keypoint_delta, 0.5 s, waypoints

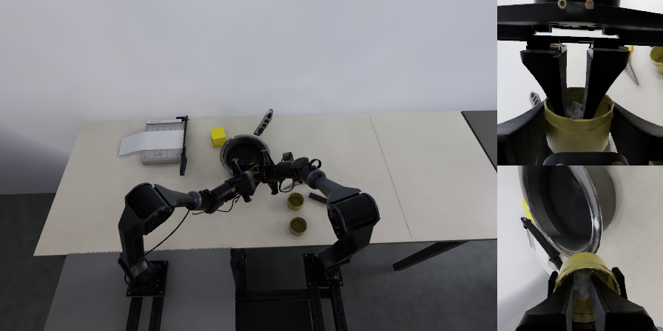R 29 876 519, -64 65 42, 27 69 -67, 16. L 25 881 517, 69 32 65, 29 70 -65, 60. Camera 1031, 0 85 53, 100 0 0

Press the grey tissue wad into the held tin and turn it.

R498505502515524486480480499 L502499499490470524514526472
